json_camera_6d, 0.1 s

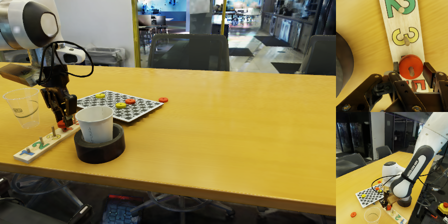R -304 26 660, 1 90 43, -83 -23 51, 37. Camera 349, -1 -90 -44
{"arm": {"position": [-0.304, 0.026, 0.660], "rotation": [-0.564, 0.362, -0.742, -0.826, -0.232, 0.514], "gripper": 0.037}}

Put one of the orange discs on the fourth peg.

{"arm": {"position": [-0.306, 0.037, 0.669], "rotation": [-0.565, 0.360, -0.742, -0.825, -0.244, 0.510], "gripper": 0.000}}
